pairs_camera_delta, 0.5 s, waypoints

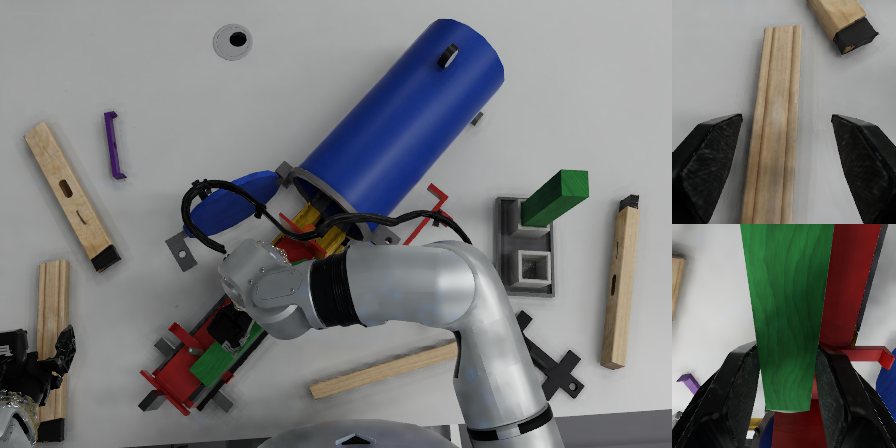R -78 92 739, -2 25 97, -74 -66 15, 30. L -367 141 777, -9 -53 84, 99 -13 3, 54. Camera 839, 0 -23 -97

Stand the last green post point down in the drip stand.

R: position x=+1 y=-5 z=-60 rotation rx=-2.2 ry=-5.1 rz=+2.0 grip=-15 | L: position x=-1 y=+1 z=+0 rotation rx=-0.3 ry=-0.3 rz=+0.1 grip=+1
